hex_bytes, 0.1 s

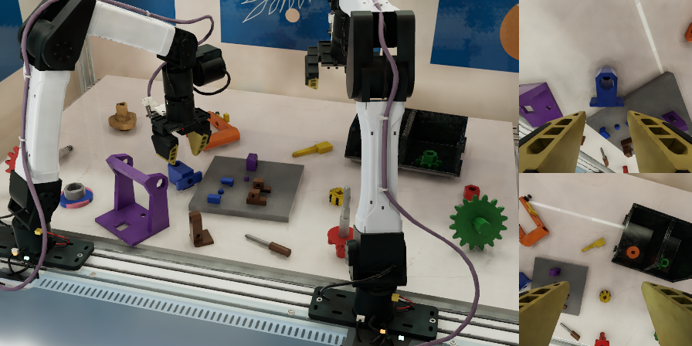R 164 553 1250, 1 92 38, 100 0 -1, 93. L -155 682 1188, 0 100 0, 75 -1 66, 51. Camera 756, 0 52 85, 100 0 0

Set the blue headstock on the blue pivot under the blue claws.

800800800800800800000805802828800800800764
